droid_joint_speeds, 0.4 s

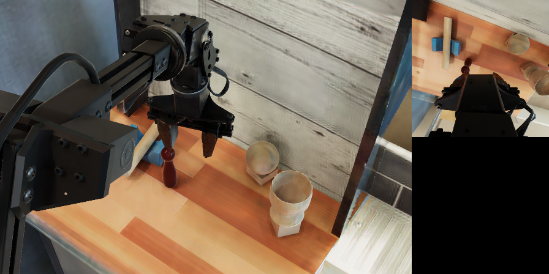R joints 18 36 -11 1 65 -4, 384 122 105, 0 0 -100, 37 -93 0, 39. Camera 37 -170 672, 50 38 -78, 61 -79 0

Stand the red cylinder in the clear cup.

[0.11, 0.06, 0.00, -0.01, -0.04, -0.02, 0.32]
